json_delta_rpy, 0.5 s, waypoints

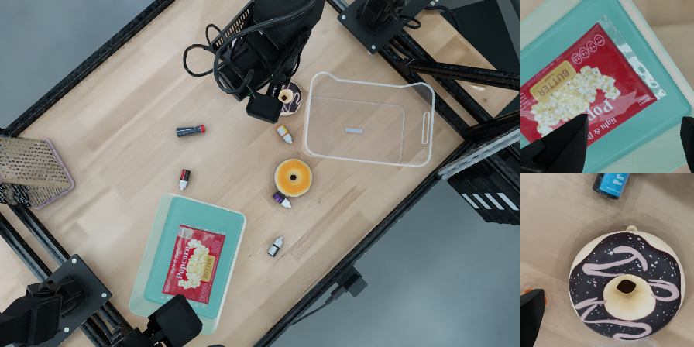R 19 -164 83, 0 -3 -100, 46 -89 3, 79. L -171 294 173, -7 -5 -100, 11 99 -6, 41. Camera -127 25 699, 6 -6 -100, -68 -73 1

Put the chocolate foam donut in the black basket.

{"right": {"position": {"x": 0.6, "y": -1.8, "z": -56.4}, "rotation": {"roll": 0.2, "pitch": 0.2, "yaw": 0.4}, "grip": 1.00}, "left": {"position": {"x": 0.1, "y": 0.1, "z": -0.2}, "grip": 0.52}}
